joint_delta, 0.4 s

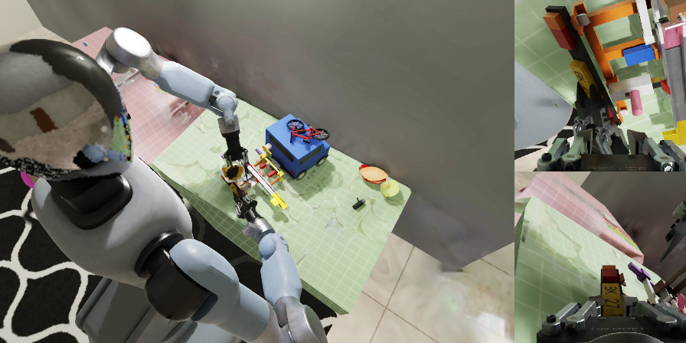R joints -40 51 -39 82 -10 29 1, 375 68 54, 33 92 -20, 77 -14 62, 20. L joints -34 -56 102 -80 130 18 -53, 404 61 125, -33 -56 -76, 86 -50 0, 37. Camera -15 -393 1122, 41 36 -84, 67 -75 0

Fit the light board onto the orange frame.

R488510501484378500589480 L500500500500500500500501
